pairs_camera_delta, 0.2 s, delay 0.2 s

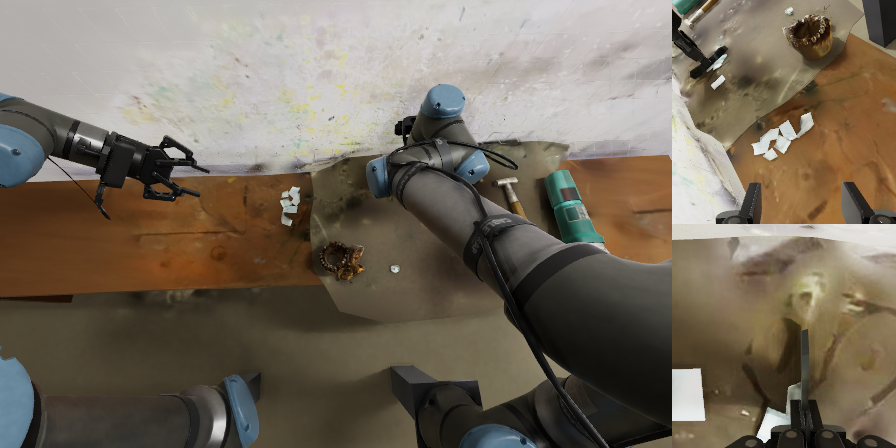R 203 -127 801, -1 33 94, 99 -12 5, 5. L -313 -97 617, 73 26 64, -44 89 14, 55. Camera 736, 1 -33 -95

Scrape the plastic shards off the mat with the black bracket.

R: position x=-26 y=+3 z=-2 rotation rx=+0.1 ry=-1.6 rz=-4.6 grip=-5 | L: position x=+0 y=+0 z=+0 rotation rx=+0.1 ry=+0.0 rz=-0.1 grip=+1
